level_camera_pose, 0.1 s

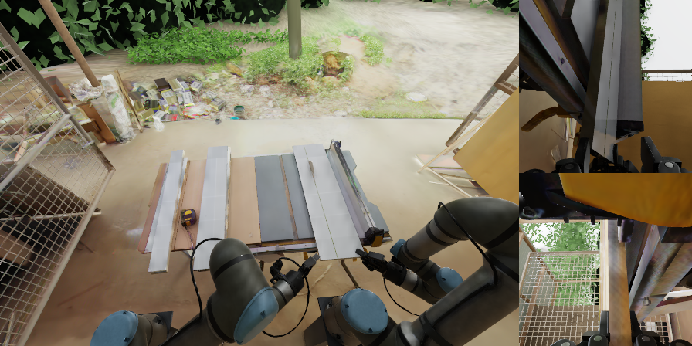R 405 956 363, -82 1 58, 0 100 -1, 16. L 206 923 324, 73 18 66, 13 -98 12, 47. Camera 970, -2 75 66, 100 2 0
R601739341418501558500600499016 L551731331573518566513402512047

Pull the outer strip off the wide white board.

R601740341418500558500600499000 L554738329574501567501400500047
